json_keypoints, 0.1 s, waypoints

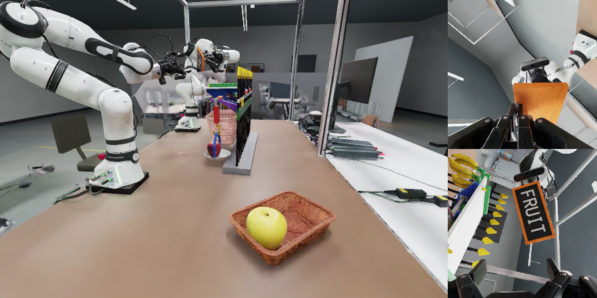R 176 -88 540, 74 65 20, -38 16 91, 88. L 201 104 584, -58 -81 -8, 54 -31 -78, 6. Camera 556 -1301 454, -14 94 -32, 99 14 0
{"right": {"points": [87.9, -165.9, 516.2, 197.0, -97.0, 490.9, 155.7, -79.8, 588.8]}, "left": {"points": [270.4, 201.1, 592.9, 207.6, 99.9, 573.5, 193.6, 108.0, 593.8]}}

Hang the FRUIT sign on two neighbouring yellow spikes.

{"right": {"points": [87.8, -164.1, 528.3, 194.8, -91.6, 503.8, 147.9, -70.6, 598.6]}, "left": {"points": [271.5, 182.0, 583.6, 209.5, 80.6, 564.0, 199.5, 85.5, 580.8]}}
